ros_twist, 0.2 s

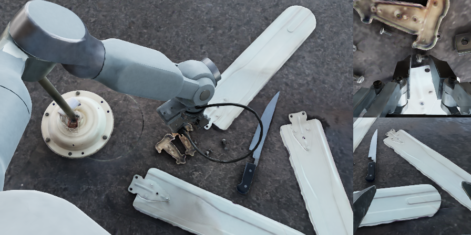R 289 -200 208, 79 15 -60, 16 -99 -3, 101. L 474 193 15, 8 -3 -100, 28 96 -1, 22. Camera 111 -15 1172, 28 21 -94, 60 -80 0

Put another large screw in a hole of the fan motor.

right_twist: {linear: {x: 0.000, y: 0.000, z: 0.000}, angular: {x: 0.00, y: 0.00, z: 0.00}}
right_gripper: {position: 0.101}
left_twist: {linear: {x: 0.006, y: 0.001, z: 0.000}, angular: {x: 0.00, y: 0.00, z: 0.00}}
left_gripper: {position: 0.000}
